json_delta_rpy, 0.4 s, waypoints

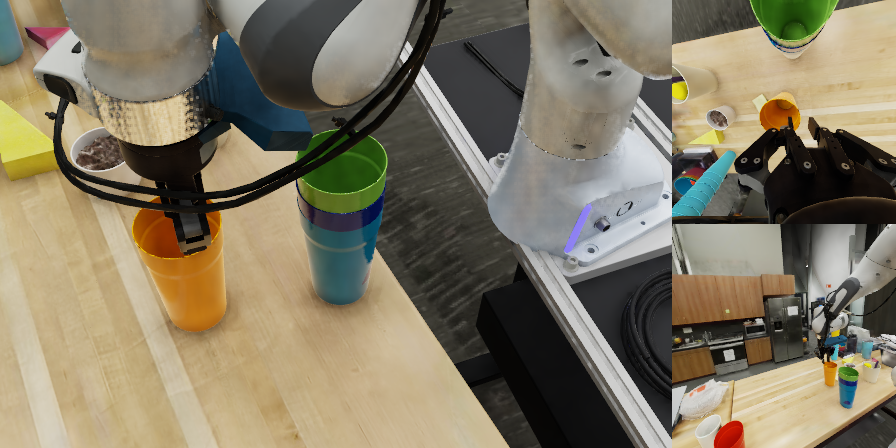R 415 27 187, 0 -9 -100, 2 100 -9, 32. Camera 435 490 732, -21 -60 -77, -94 33 0

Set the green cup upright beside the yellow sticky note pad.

{"arm": {"position": {"x": -142.3, "y": 21.7, "z": 56.0}, "rotation": {"roll": 0.6, "pitch": 0.3, "yaw": 0.9}, "grip": 0.37}}
